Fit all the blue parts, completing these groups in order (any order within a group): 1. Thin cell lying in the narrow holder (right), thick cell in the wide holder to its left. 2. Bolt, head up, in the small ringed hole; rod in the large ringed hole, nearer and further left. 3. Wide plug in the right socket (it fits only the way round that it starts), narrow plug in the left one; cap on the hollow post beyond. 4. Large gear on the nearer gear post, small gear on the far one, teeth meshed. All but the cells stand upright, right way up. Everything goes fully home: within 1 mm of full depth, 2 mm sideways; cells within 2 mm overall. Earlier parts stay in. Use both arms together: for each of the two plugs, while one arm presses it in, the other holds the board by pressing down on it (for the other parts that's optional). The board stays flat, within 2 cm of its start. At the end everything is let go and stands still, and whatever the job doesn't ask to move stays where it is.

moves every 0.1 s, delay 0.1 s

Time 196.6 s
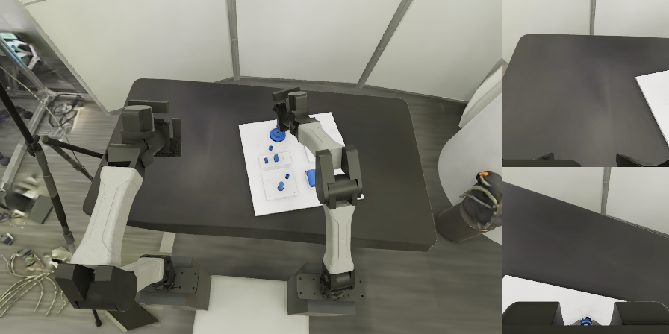C562 R527723416470562573593502537012 L439677362503566575600501495073

R499491503
R499491503
R499492503
R499493503
R499495502
R499497502
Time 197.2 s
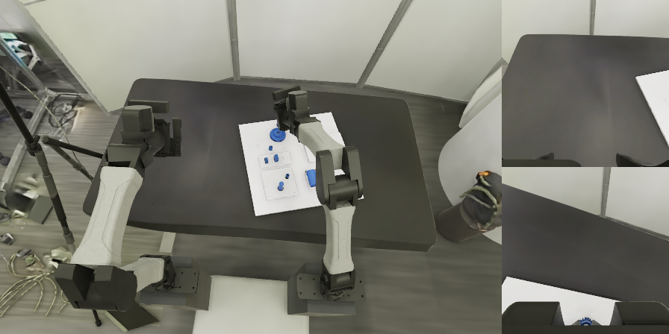C562 R527722417469561573593502537012 L439677362503566575600501495073

R499497502
R499497502
R500497502
R500497502
R500498502
R500498502
R500498502
R500498502
R499498502
R500498502
R500498502
R499499503
R499501504
R499503504
R499506503
R499508502
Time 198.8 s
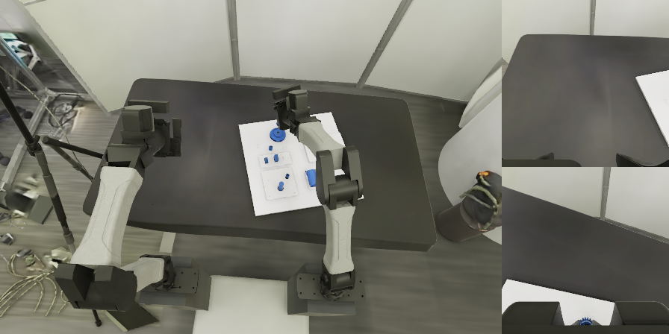C562 R527721417469560574593501537012 L439677362503566575600501495073

R499510502
R499511502
R499511503
R499512504
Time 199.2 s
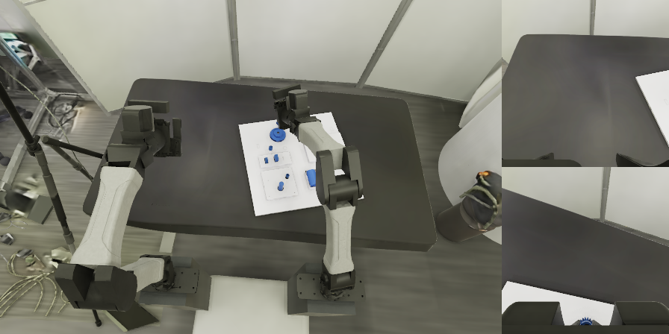C562 R527720418469559575593501537012 L439677362503566575600501495073

R499514504
R499517502
R499521501497500499490
R500523500496500499490
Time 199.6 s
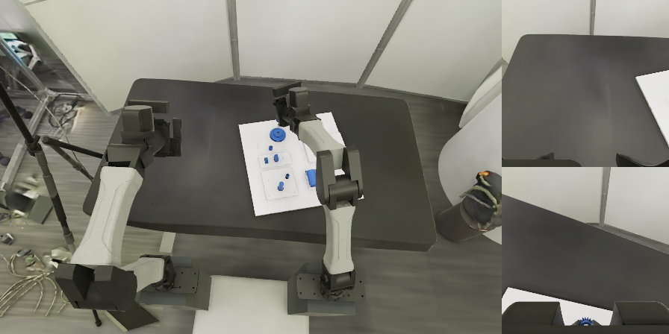C562 R527718419469557576593501537012 L439677362503566575600501495073

R500524500496500499490
R499524499496500499490
R499524499496500499490
R500524499495500499490
R500525499495500499490
R500523499496500499490
R500519497496500500490
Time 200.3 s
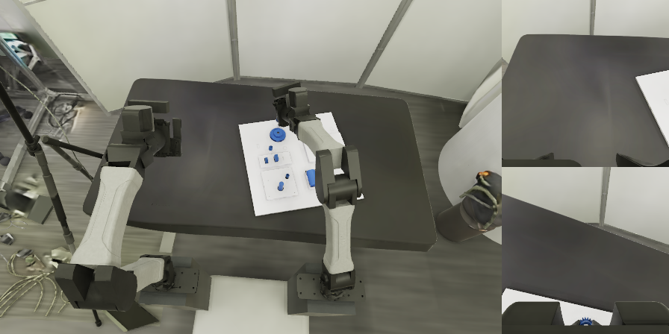C562 R527722420469559575593501537012 L439677362503566575600501495073

R500510498
R500503498
R500503498
R500503499
R500503499
R500503499
R500503499
R500503499
R500503499
R500502499
R500502499
R500502499
R500502498
R500503497
R500503496
R500503496
R501503495
R501503494
R501504493
R501504492
R501504491
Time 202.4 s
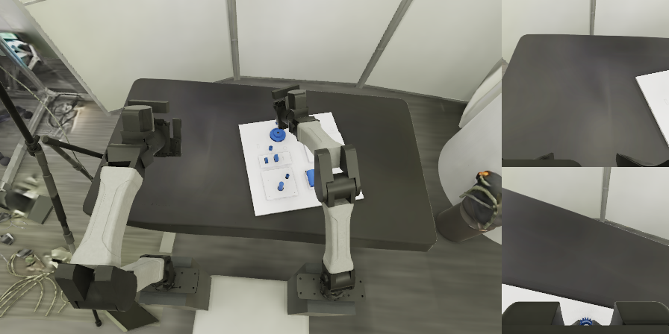C562 R527723420469559575593501538012 L439677362503566575600501495073

R502504490
R502505490
R502504490
R502504490
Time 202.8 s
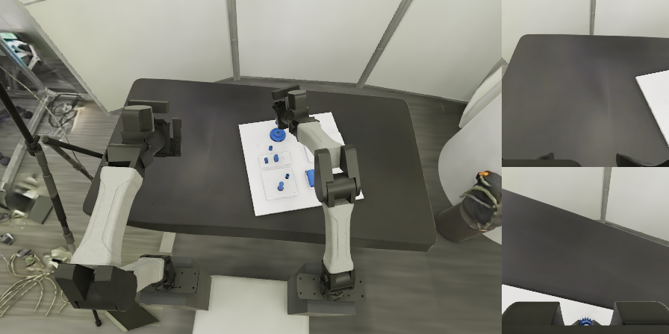C562 R527723420469558575593501538012 L439677362503566575600501495073

R502504490
R502504490
R502504491
R502504494
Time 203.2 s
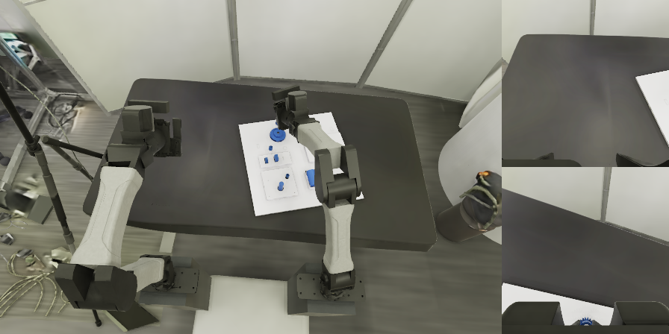C562 R527723418469559575593502538012 L439677362503566575600501495073

R501503496
R500499498
hold
hold
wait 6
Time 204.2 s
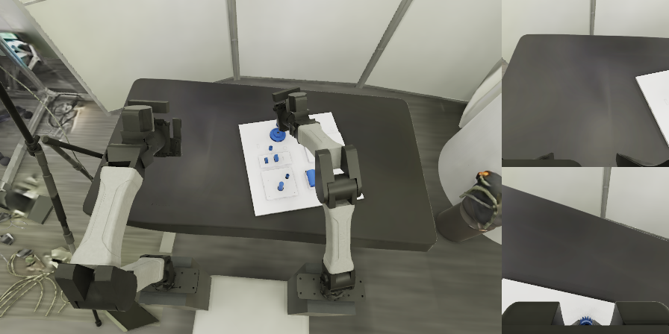C562 R527724418469559574593502537012 L439677362503566575600501495073

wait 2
R499500501499500499490
R499500502
R498499504498500499490
R498499505497500498490
R498500506
R498501509499500499490
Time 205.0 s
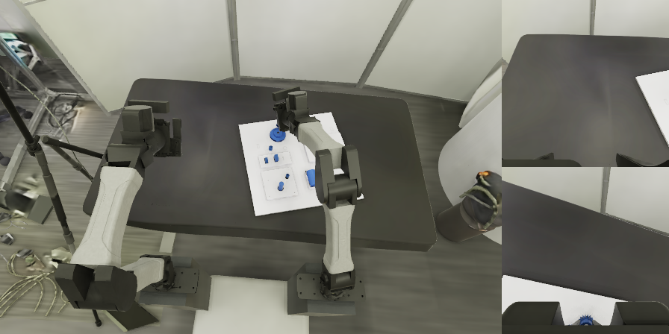C562 R528724416470564571593502537012 L439677362503566575600501495073

R499502510499500498490
R498501512499500498490
R497499516
R497499516501500498490
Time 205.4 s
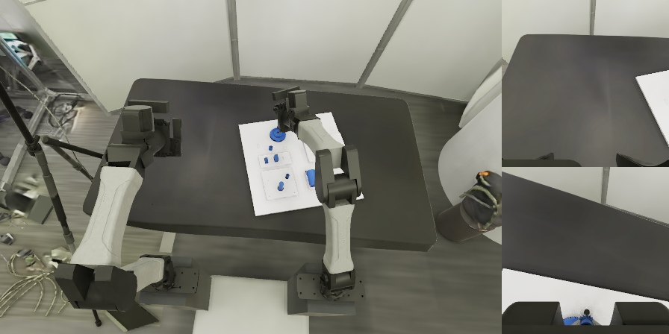C562 R528724415471568568593503536012 L439677362503566575600501495073

R497499516
R497499516501499498490
R496499516501499498490
R496499517501499498490
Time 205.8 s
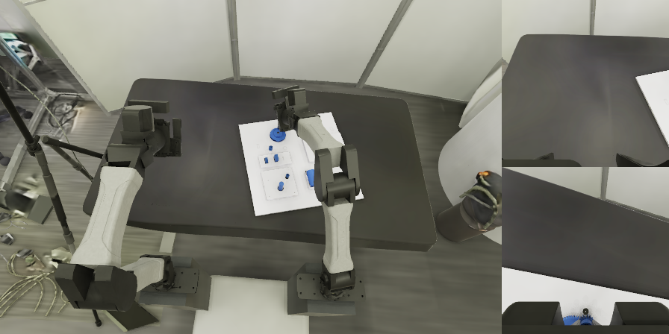C562 R529725415473571565593503536012 L439677362503566575600501495073

R495499517
R495499517502499498490
R495499517502499498490
R495499517502499498490
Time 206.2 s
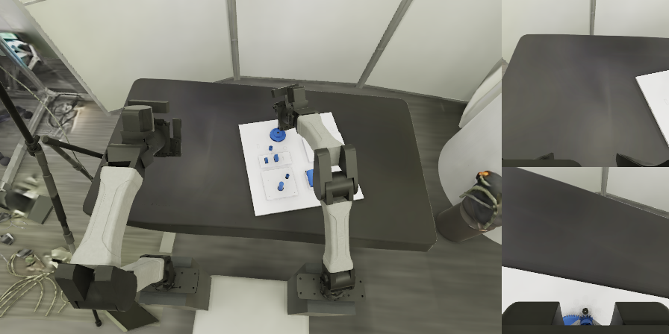C562 R529725415473574562593504535012 L439677362503566575600501495073

R495499517502499497490
R495500517502499497490
R495500517503499497490
R495499517504499498490
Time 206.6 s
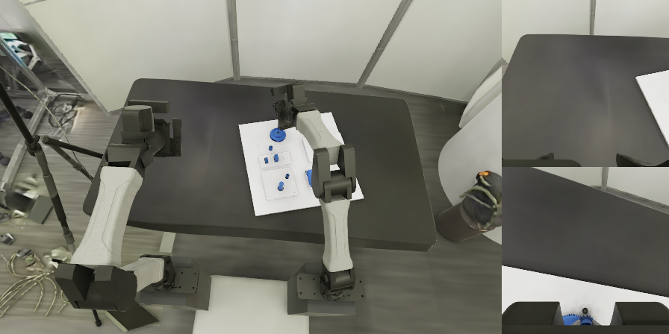C562 R529725415474576559594505535012 L439677362503566575600501495073

R495499517505499498490
R495499517505499498490
R495499516505499498490
R495499515505498498490
